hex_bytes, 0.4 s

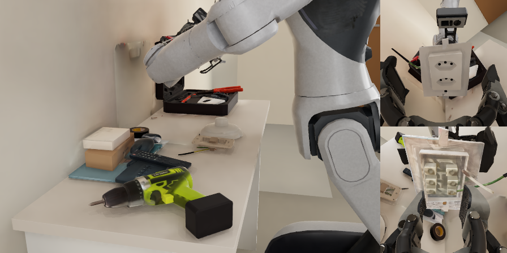R 23 117 1281, -24 -2 -97, -74 -65 20, 49. L 35 82 1236, 41 -19 89, 74 65 -20, 109. Camera 388, 0 28 96, 100 1 0

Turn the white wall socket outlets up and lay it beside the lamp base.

800800800800800800F1E7FD7F68EC7ED827807186
